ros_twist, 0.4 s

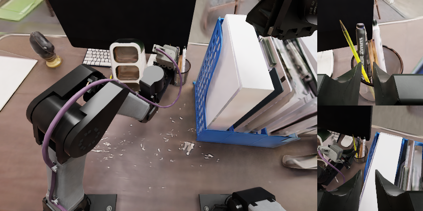R 317 -173 405, 93 17 -34, 18 -98 0, 20. L 482 -63 108, 91 -42 2, -42 -90 6, 17. Camera 55 -1 557, 48 0 -88, 0 -100 0

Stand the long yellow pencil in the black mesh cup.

right_twist: {linear: {x: 0.000, y: 0.000, z: 0.000}, angular: {x: 0.00, y: 0.00, z: 0.00}}
right_gripper: {position: 0.021}
left_twist: {linear: {x: -0.031, y: 0.014, z: 0.048}, angular: {x: 0.00, y: 0.03, z: -0.01}}
left_gripper: {position: 0.018}
